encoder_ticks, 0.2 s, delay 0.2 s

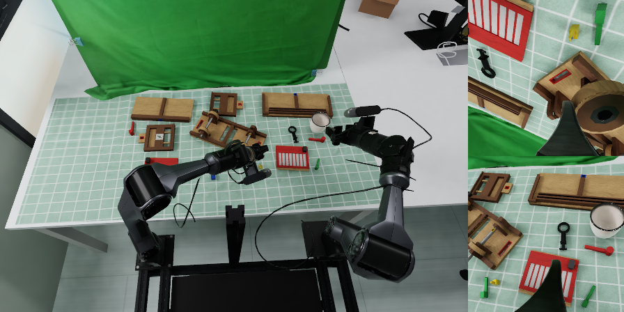R joints -26 58 -47 42 52 -51, 287 -309 258, 72 23 -65, 18 -97 -15, 65. L joints -58 102 -72 26 40 90, 279 -38 126, 48 -23 -85, -17 92 -35, 47. Camera -170 45 951, 48 -3 -88, -5 -100 1
1748,2712,1508,2525,2641,1472,65,1383,3204,1232,2341,2499,3073,47

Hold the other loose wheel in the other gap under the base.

1891,2881,1296,2556,2683,1891,72,1515,3189,1212,2460,2255,3115,4
